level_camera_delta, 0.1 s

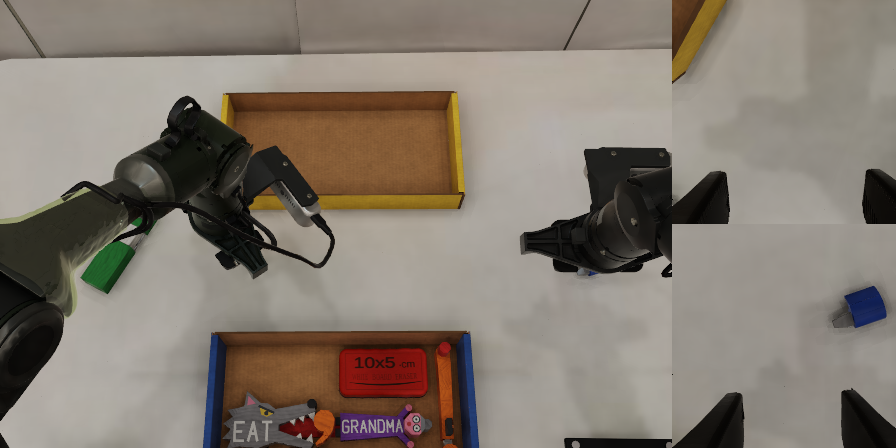R 260 729 276, 1 99 17, 100 0 -1, 40. L -153 769 316, -12 99 2, 59 9 -80, 59. Camera 857, -2 92 40, 100 2 0

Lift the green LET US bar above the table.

R500500500500500500501 L459508513495486501499
